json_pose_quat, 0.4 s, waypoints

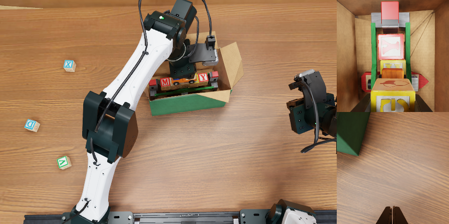R 282 -268 207, 55 20 -81, 35 -94 0, 0. L 422 -20 134, 3 -34 -94, -100 -9 0, 29. Camera 37 37 882, 33 1 -94, -2 -100 -1
{"right": {"position": [0.282, -0.268, 0.207], "rotation": [0.052, -0.937, -0.169, -0.302], "gripper": 0.000}, "left": {"position": [0.422, -0.020, 0.134], "rotation": [0.117, 0.727, -0.664, 0.131], "gripper": 0.029}}

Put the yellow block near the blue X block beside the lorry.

{"right": {"position": [0.282, -0.268, 0.208], "rotation": [0.052, -0.937, -0.170, -0.301]}, "left": {"position": [0.421, -0.021, 0.129], "rotation": [0.115, 0.725, -0.664, 0.141], "gripper": 0.012}}
